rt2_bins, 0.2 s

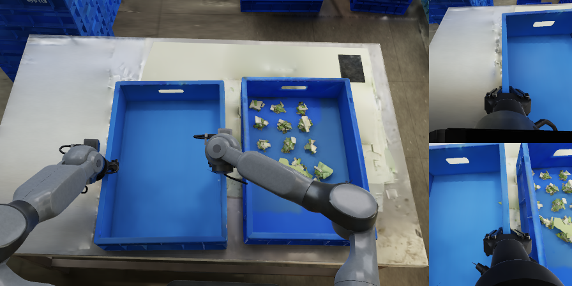R 609 38 51, 27 2 -96, 2 -100 -1, 14. L 594 415 52, 39 1 -92, 3 -100 0, 17. Camera 110 47 1243, 44 1 -90, 3 -100 0

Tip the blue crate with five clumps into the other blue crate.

0 128 128 126 128 128 128 255 128 128 126 128 128 128 255
